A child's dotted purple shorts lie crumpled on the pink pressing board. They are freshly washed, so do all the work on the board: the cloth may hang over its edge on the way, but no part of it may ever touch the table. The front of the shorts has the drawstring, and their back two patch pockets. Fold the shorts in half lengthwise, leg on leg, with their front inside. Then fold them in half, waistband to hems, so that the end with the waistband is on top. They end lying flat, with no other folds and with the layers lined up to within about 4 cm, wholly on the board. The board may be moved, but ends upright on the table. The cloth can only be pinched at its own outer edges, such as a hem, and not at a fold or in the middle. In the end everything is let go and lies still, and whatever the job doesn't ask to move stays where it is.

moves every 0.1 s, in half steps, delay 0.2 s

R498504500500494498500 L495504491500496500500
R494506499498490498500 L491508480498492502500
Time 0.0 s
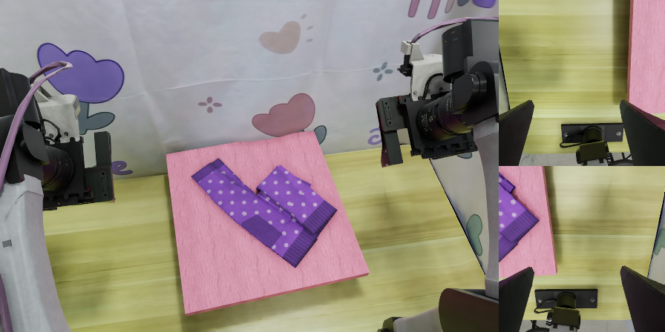C557 R566635345490588547598500521087 L433636323495589545599497517087

R486514498499476494492 L477516454498482502500
R480520497497464491492 L462516431499472506500
R467530493498444489487 L447518402499458508500
R459534491500428488491 L441522389498450512500
R451536488502416488485 L440526393496448512500
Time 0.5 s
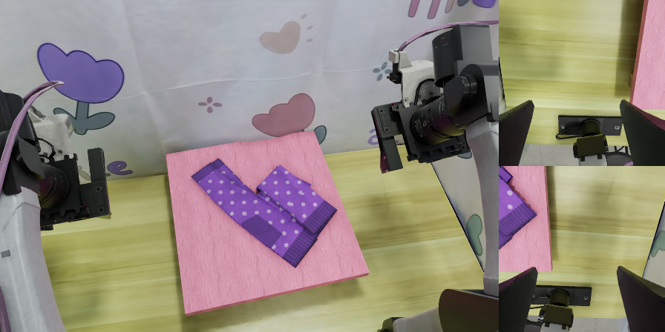C557 R564640345488590541594497534076 L429642314492592538596497529087

R450534484504410488490 L446524406496450512500
R448532484506408491485 L458516435497462508500
R448534484507406491490 L469510455499472508500
R448536486509406493484 L481502477501484506500
R448536484509404495489 L490496486503492507500
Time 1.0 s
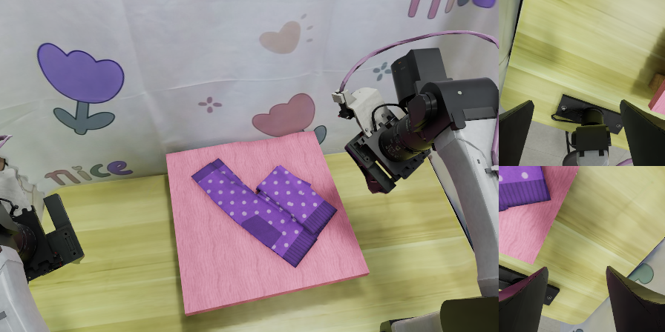C557 R555651342478594527563493577052 L419648296478593529583502556087

R448536484509404497491 L493492493503496507500
R446538485510404500500 L495492495503496507500
R446538485512404502500 L493492495503496507500
R444538483512402504500 L495492495503496505500
R444540483513402508500 L497494495
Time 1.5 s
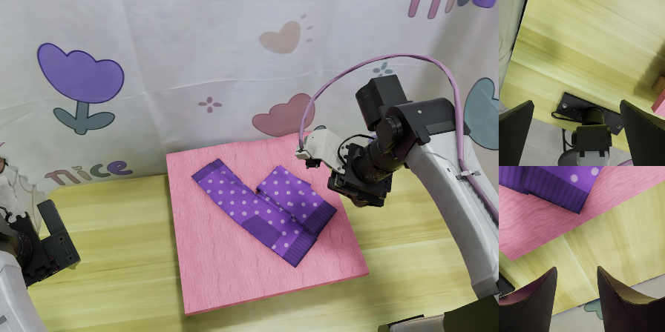C557 R547662338471595511510491599040 L418648295477593528582503558087

R444540483515402510500 L496496497
R446536483512412512500
R448530486512418514500
R457520489512436514500
R465514490508452511500
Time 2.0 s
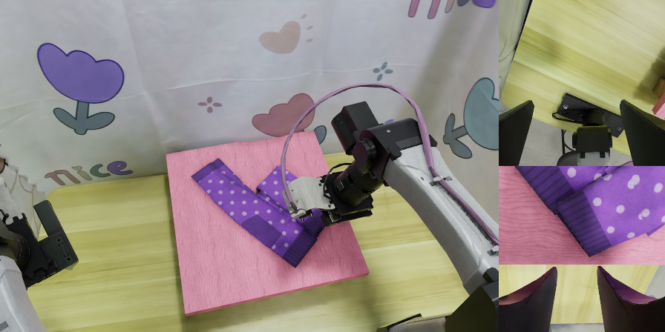C557 R539673334466594496453487587040 L418648294475592529581503559087

R475504494506470511500
R478498497505482509500
R482496497503490509500
R485494496501492508500
R486494496501494506500
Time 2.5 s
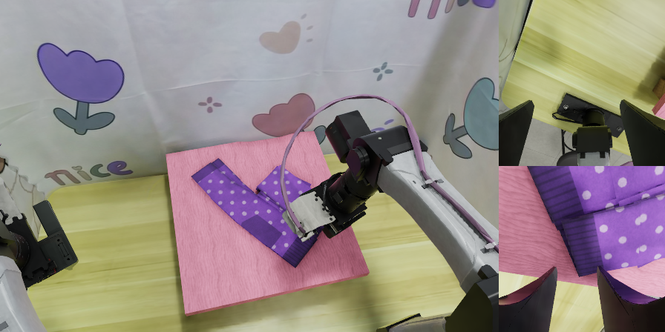C557 R537675333465593493441484579040 L418648294475592529581503559087

R486496496501496506500
R488496496499496506500
R492496497
R496496497
hold
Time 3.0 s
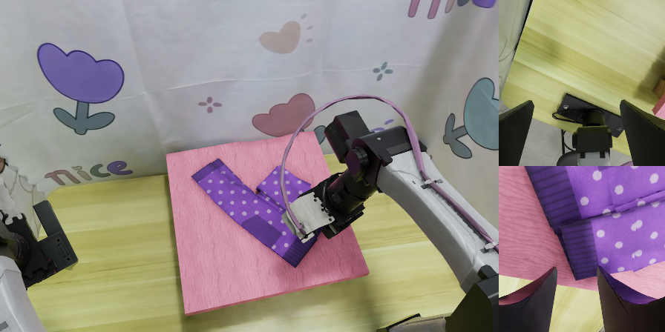C557 R535675333463592492439482578040 L418648294475592529581503559087

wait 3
R500502502
R499508504
R500520502
R498528502
R498528500
R500524498
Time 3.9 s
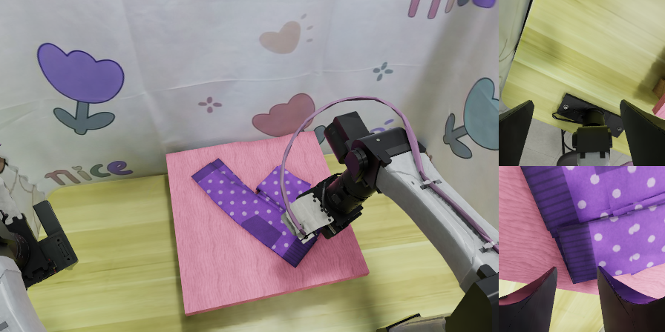C557 R535677333462592492439481577040 L418648294475592529581503559087

R500524498
R500524498
R500520498
R500520498
R500518498
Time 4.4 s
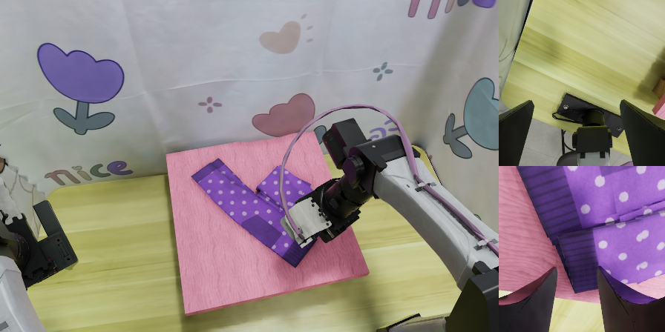C557 R535680333462592492439481577040 L418648294475592529581503559087

R500514498
R500510498
R500508500
R500508500
R500508498
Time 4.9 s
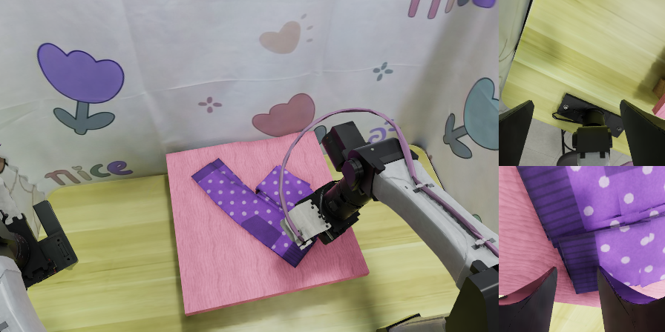C557 R535682333462592492439481577040 L418648294475592529581503559087

R500506498
R500506500
R500504500
hold
hold
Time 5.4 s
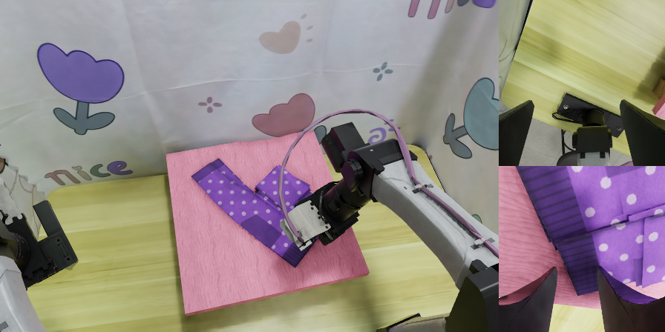C557 R535682333462592492439481577040 L418648294475592529581503559087

R502508500
R502510500
R502510498
R502506498
R503506496
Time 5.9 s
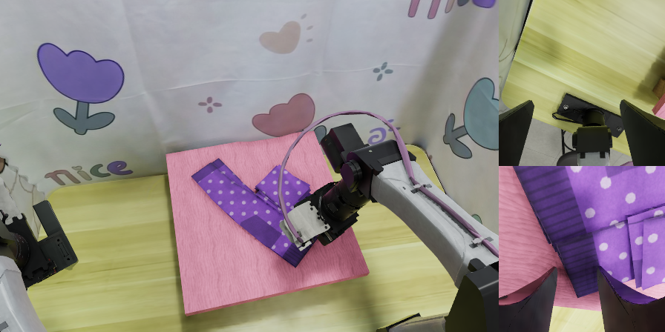C557 R535683334462592493439481577040 L418648294475592529581503559087

R503504496
R503504496
R503506496
R503506496
R503504496
R503504496
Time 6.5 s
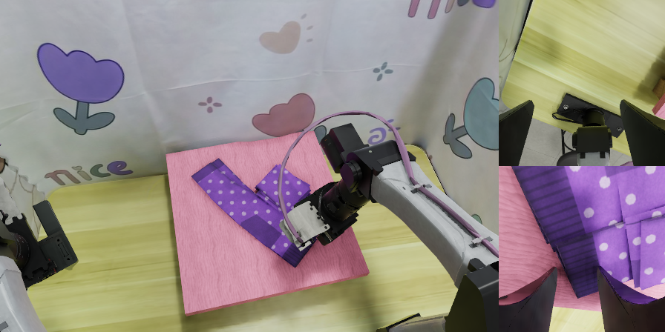C557 R535683334462592493439481577040 L418648294475592529581503559087

R503504496
R503504496
R502504498
R502494498
R502482498
R500482500
R499482504
R498482510
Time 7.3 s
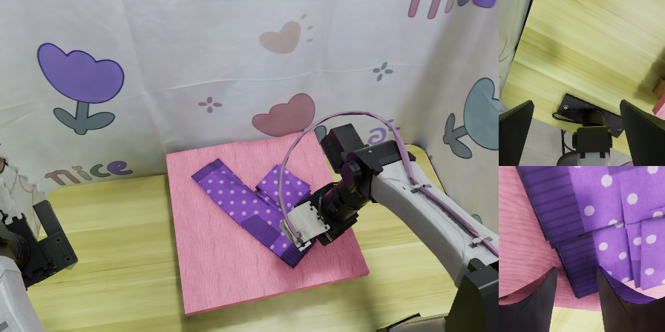C557 R535683333462592491439483577039 L418648294475592529581503559087

R496482510
R496482510
R496482510
R496484512506500501500
R496484512506500501500
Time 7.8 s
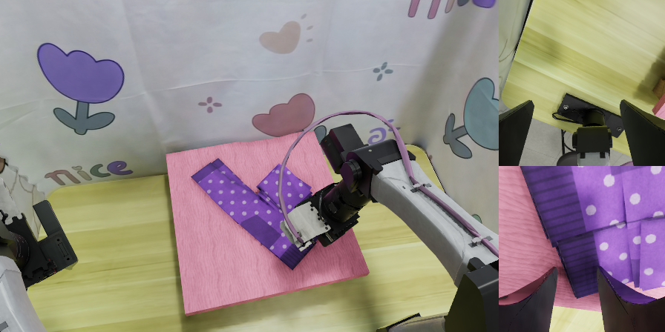C557 R535683332463592490439484578039 L418648294475592529581503559087

R499488508506500501500
R499492506
R500494502
R500494502
R500494502
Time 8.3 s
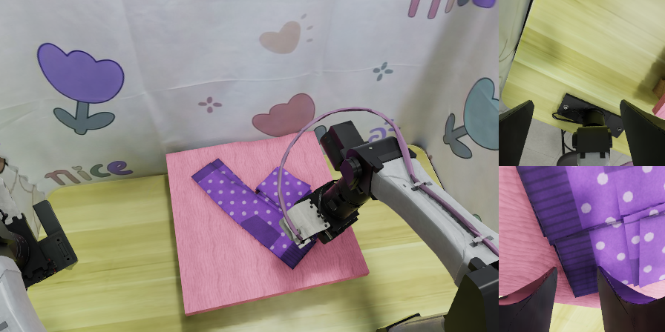C557 R535682333462592492440482578039 L418648294475592529581503559087

R500496502
R500496502
R500496502
R500496500
hold
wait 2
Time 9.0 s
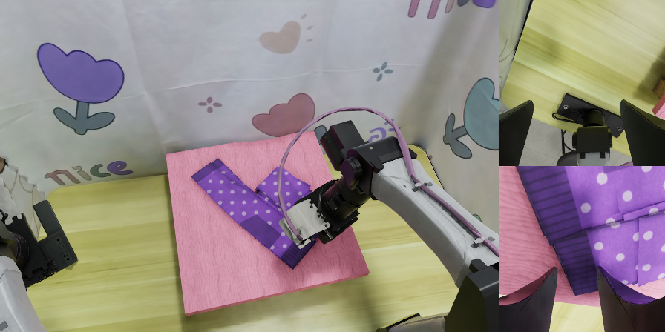C557 R535681333462592493440482577039 L418648294475592529581503559087

R500502500500500500460
R500502500500500500460
R500502498500500500483
R500502498498500500488
R500502498498500500488
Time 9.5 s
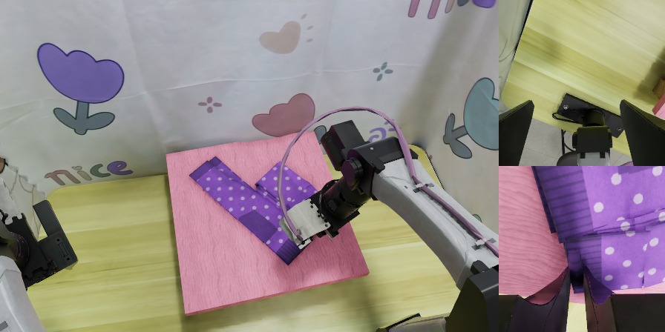C557 R535681333462592493439481577012 L418648294475592529581503559087

R500502500500500500488
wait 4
R498496500502504500490
R496490499504510503490
R488472500509522506490
R481456503513534510490
R473436502509552518490
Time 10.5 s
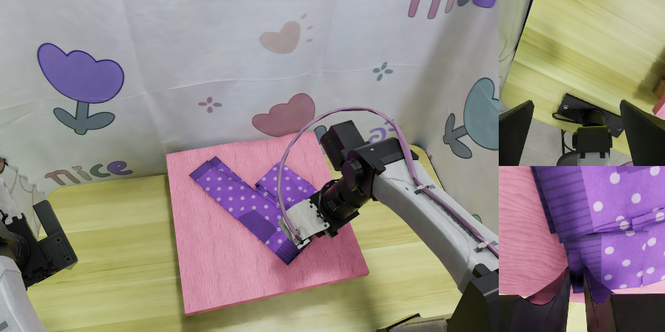C557 R534679334461592496442479579012 L418648294475592529581503559087

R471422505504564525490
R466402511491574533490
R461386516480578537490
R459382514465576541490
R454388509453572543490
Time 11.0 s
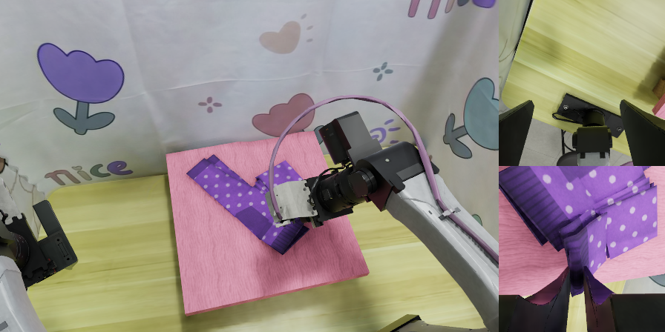C557 R527661336450585518478468592012 L418648294475592529581503559087

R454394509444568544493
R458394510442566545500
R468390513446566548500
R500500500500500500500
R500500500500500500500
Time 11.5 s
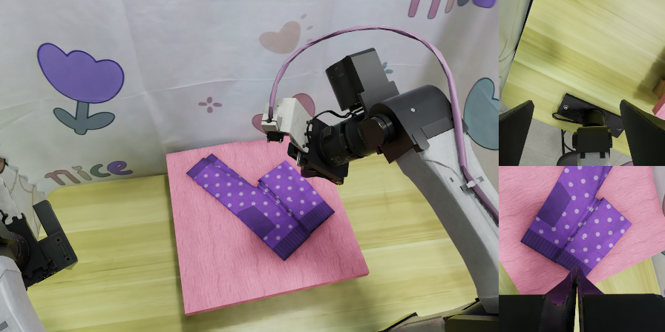C557 R520636339438575520525494597000 L418648294475592529581503559087

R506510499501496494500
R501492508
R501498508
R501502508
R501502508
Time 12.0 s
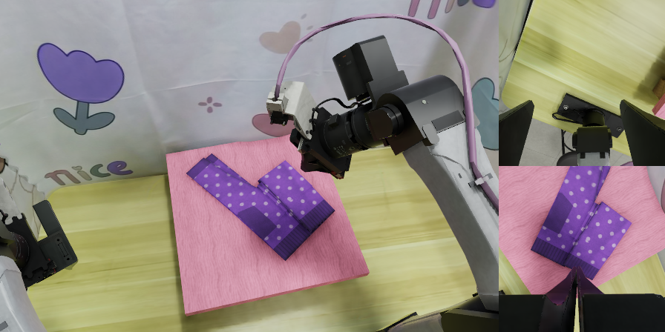C557 R520636338437575521525494597000 L418648294475592529581503559087

R501502508
R501504506
R501504504
hold
hold
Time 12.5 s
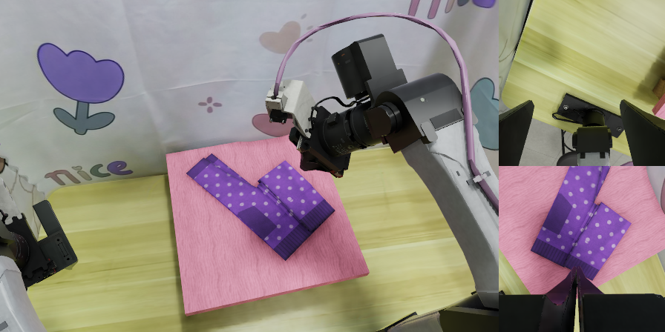C557 R520636339438575521525494597000 L418648294475592529581503559087

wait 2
R504512501498504500514
R506524501498510500508
R516564501496526501517
R525596494491540503511
R535628485487556504527
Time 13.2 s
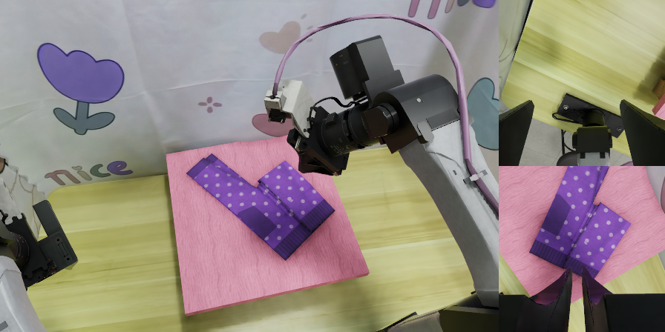C557 R519640341438575524529494596012 L418648294475592529581503559087

R537646486487566508519
R531638485485562508510
R523620483483554507500
R514580488489540506500
R510556487491528505500
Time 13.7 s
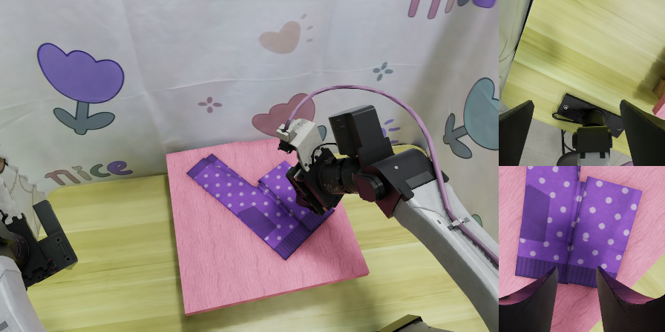C557 R524665341445573541560500580038 L418648294475592529581503559087

R506528491497516504500
R504516490500510502500
R502508490
R502508490
R501508492
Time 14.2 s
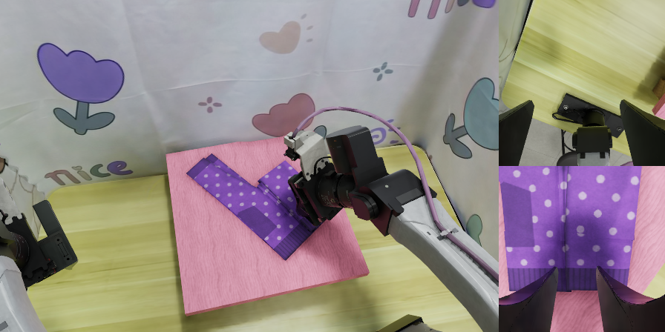C557 R525671340449574544569505572038 L418648294475592529581503559087

R501510492
R501506494
R501504496
hold
hold
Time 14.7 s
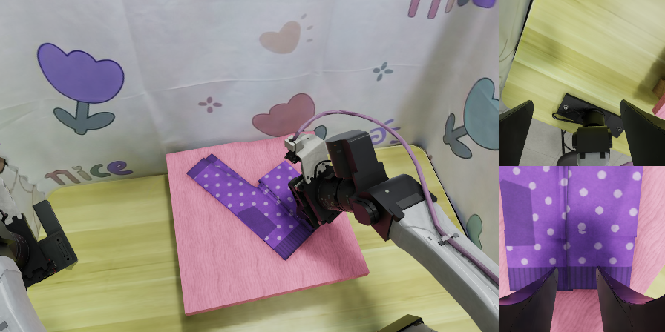C557 R526672339449573545570504572038 L418648294475592529581503559087

hold
hold
R497506495500498500500
R496514489502496500500
R498520489
R499520494
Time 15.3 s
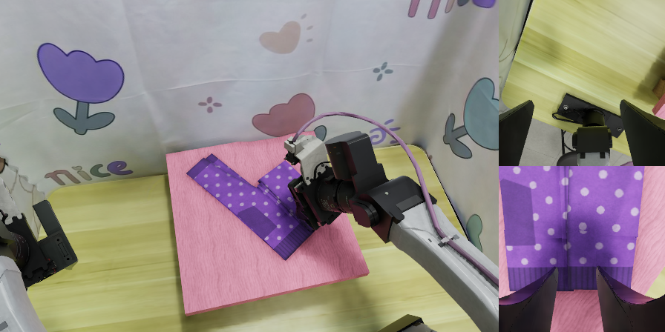C557 R525673339449573545569504572038 L418648294475592529581503559087

R500518498
R500518498
R500516498
R500514498
R500514500
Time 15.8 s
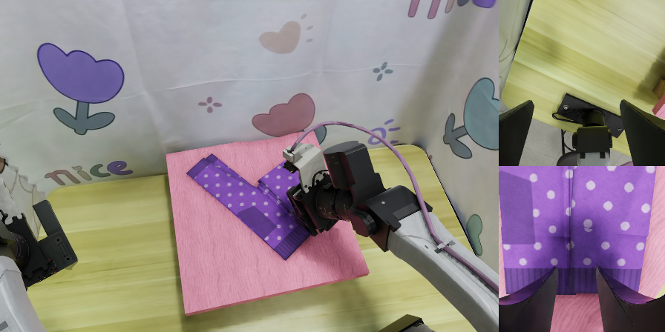C557 R525677338448573545569503573038 L418648294475592529581503559087

R502510500
R502506500
hold
hold
hold
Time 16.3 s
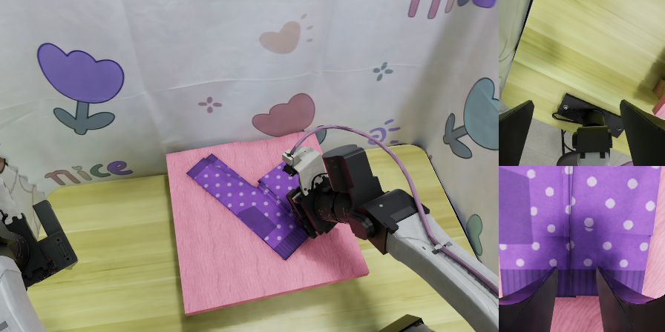C557 R525678338448573545568503573038 L418648294475592529581503559087

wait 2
R500502500498500500461
R500504500498500500461
R500502500498500500483
R500502500498498500489
R500502500498498500489
R498502500500498500489
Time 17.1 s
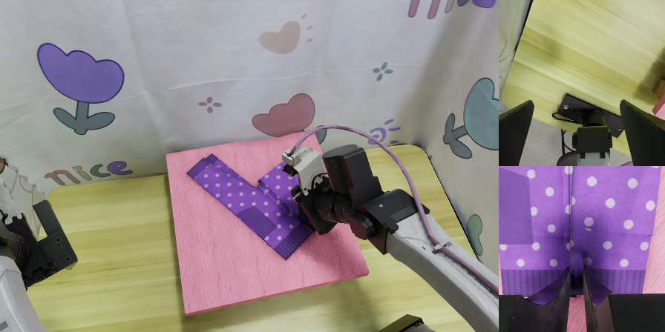C557 R525679338448573545569503573012 L418648294475592529581503559087

hold
hold
hold
hold
hold
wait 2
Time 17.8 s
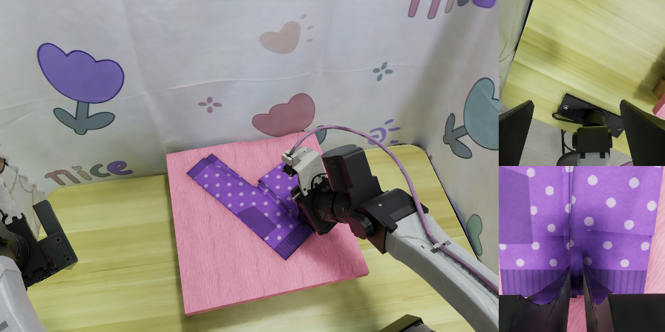C557 R525679337448573545568504573012 L418648294475592529581503559087

hold
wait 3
R498494500494502501490
R498488502489502504490
R491468505478506511490
R486446512469510519490
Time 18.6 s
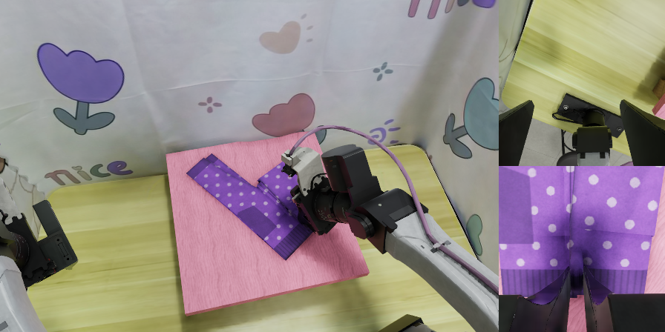C557 R525680337448574543568505574011 L418648294475592529581503559087

R477420519457518532490
R470402522449522541490
R465390519444530548490
R461384516441536551490
R462380510441542553490
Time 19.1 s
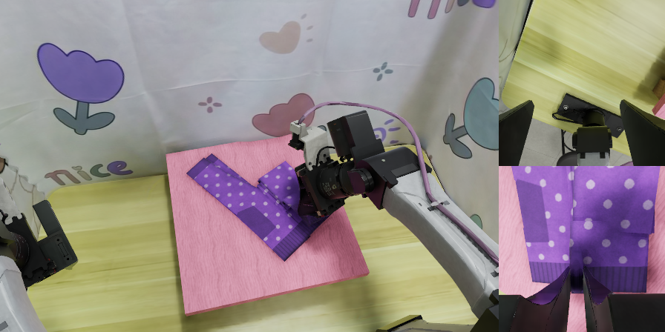C557 R523667340440576523573540556011 L418648294475592529581503559087

R464378508439546553490
R469376505437550551490
R471374505437552551490
R479368503438554549490
R486362500436556549490
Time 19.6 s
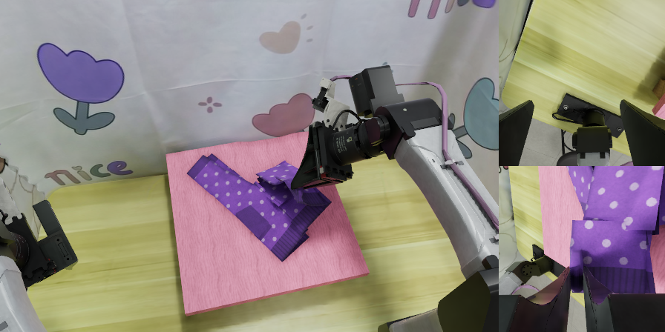C557 R519648342426565518568572517011 L418648294475592529581503559087

R498352498437558551490
R509346495439560551490
R525334486445564552490
R534320479453568551490
R547318471462568551490
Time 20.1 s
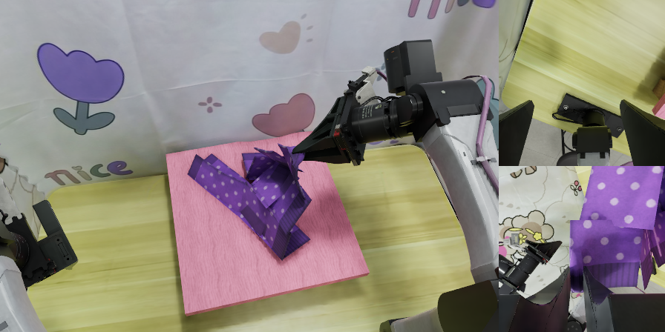C557 R521626344418551527541585466012 L418648294475592529581503559087

R559322471468570552490
R575338473478568547490
R587350473487566543490
R604368472499568532490
R613386465502570525490
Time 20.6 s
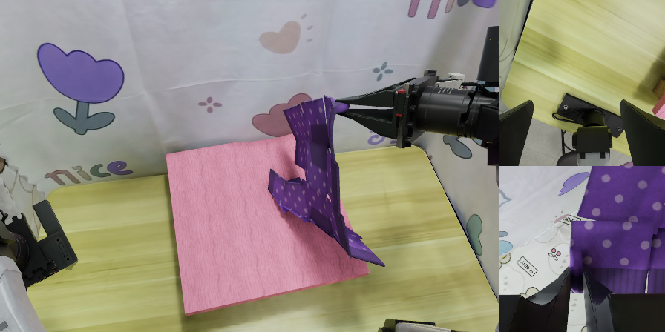C557 R536594341427534560495584446011 L418648294475592529581503559087

R605408464506566515490
R593424464507560509490
R563446472505542507490
R540462480506528503490
R516478488503514505490
